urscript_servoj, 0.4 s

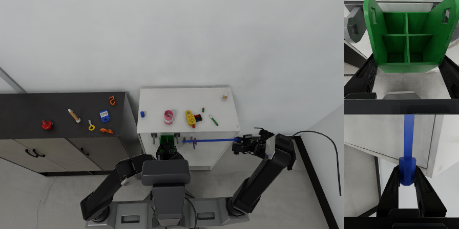R joints -30 111 -28 -28 36 -115, 327 -403 -16, 65 30 -69, 73 0 69, 22. L joints -65 132 -55 -27 52 -45, 297 -1 -27, 85 -2 -52, -2 -100 1, 80. Camera -81 -7 958, 52 -3 -86, -4 -100 1
servoj([-0.5213, 1.9296, -0.4889, -0.4808, 0.6354, -2.0136]) # right
rq_move(202) # right
servoj([-1.1409, 2.3101, -0.9513, -0.4771, 0.9000, -0.7810]) # left
rq_move(63) # left

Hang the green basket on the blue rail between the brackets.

rq_move(255) # right
servoj([-1.1371, 2.3198, -0.9492, -0.4854, 0.9014, -0.7757]) # left
rq_move(162) # left
